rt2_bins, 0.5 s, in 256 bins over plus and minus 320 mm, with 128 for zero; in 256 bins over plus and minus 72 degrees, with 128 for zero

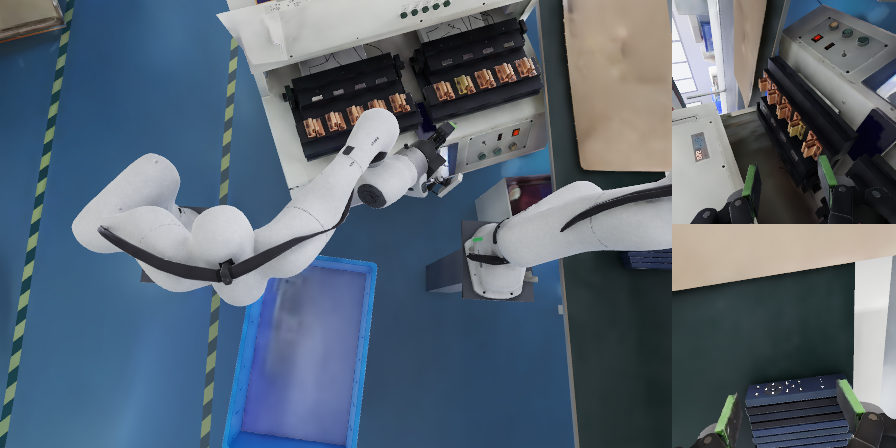R 160 -915 105, -1 1 -100, 3 -100 -1, 88. L 264 -275 201, 66 -61 -44, -33 30 -90, 57. Camera -217 3 1258, 20 0 -98, 5 -100 1

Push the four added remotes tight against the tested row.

0 128 128 128 128 128 128 0 128 128 128 128 128 128 92
